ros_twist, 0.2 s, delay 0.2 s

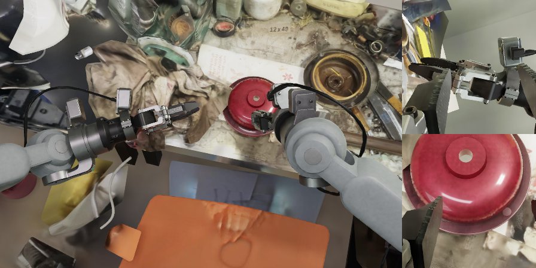R 546 -70 116, 50 18 -85, 34 -94 0, 62. L 483 86 202, 49 -87 4, -21 -7 97, 45. Camera 118 -8 1098, 33 7 -94, 22 -98 0

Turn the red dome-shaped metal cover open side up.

right_twist: {linear: {x: 0.015, y: 0.011, z: 0.002}, angular: {x: -0.05, y: 0.01, z: 0.00}}
right_gripper: {position: 0.062}
left_twist: {linear: {x: 0.013, y: -0.027, z: -0.009}, angular: {x: -0.05, y: 0.03, z: -0.04}}
left_gripper: {position: 0.044}
